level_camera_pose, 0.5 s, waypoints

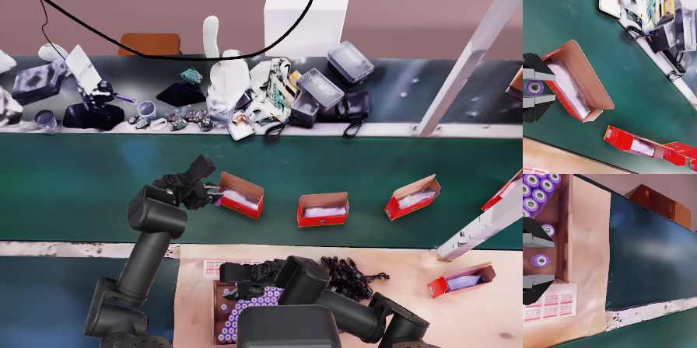R -106 1197 240, -65 76 -4, -6 0 100, 32. L -146 1127 499, 56 77 31, 50 -1 -87, 17. Camera 1304, -1 90 45, 100 1 0
R474799310435576496494500600032 L463782375556577531550499413017

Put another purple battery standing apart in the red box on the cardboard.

R471807310435576496493500600028 L465784388556577531549499413003
